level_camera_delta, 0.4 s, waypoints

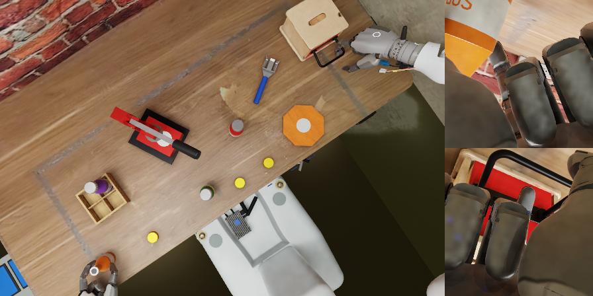R 393 909 348, -16 98 -7, 38 0 -92, 39, tips -67 -138 233, -65 -187 234, -33 -144 134, -12 -146 130, 7 -153 122. L -356 932 -294, 10 61 78, -99 0 12, 41, tips -58 139 219, -58 193 221, -24 149 122, -4 151 119, 16 156 110. Camera 979, 1 100 7, 100 -1 0

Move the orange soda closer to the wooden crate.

R500500500500500500499i500500500 L500498498500500500525t496490501i497509500
